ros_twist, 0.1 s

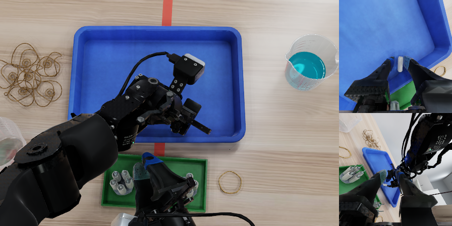R 223 16 144, 85 51 -9, 34 -42 84, 22. L 352 -43 22, 23 -28 -93, -51 -85 13, 21. Camera 53 -39 900, 32 2 -95, 7 -100 0

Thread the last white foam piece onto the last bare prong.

right_twist: {linear: {x: 0.000, y: 0.000, z: 0.000}, angular: {x: 0.00, y: 0.00, z: 0.00}}
right_gripper: {position: 0.021}
left_twist: {linear: {x: 0.004, y: 0.002, z: 0.002}, angular: {x: -0.01, y: -0.03, z: 0.00}}
left_gripper: {position: 0.019}
